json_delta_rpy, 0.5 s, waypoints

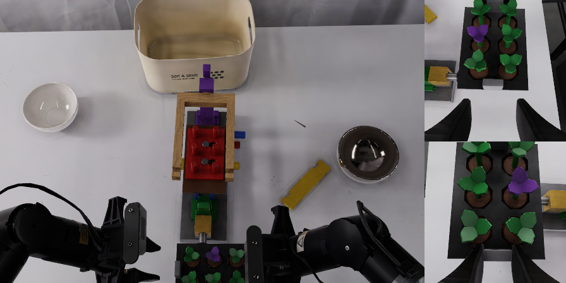R 177 -76 162, 4 52 -85, 100 -4 2, 24. L 182 84 204, -1 -62 -78, -100 2 0, 38. Camera -3 -4 968, 45 -1 -89, -3 -100 0

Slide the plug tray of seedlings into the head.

{"right": {"position": {"x": -1.8, "y": 6.4, "z": 6.6}, "rotation": {"roll": 1.5, "pitch": 0.0, "yaw": 0.0}, "grip": 0.00}, "left": {"position": {"x": -0.8, "y": 0.1, "z": -0.7}, "rotation": {"roll": 0.2, "pitch": 0.0, "yaw": -0.2}}}
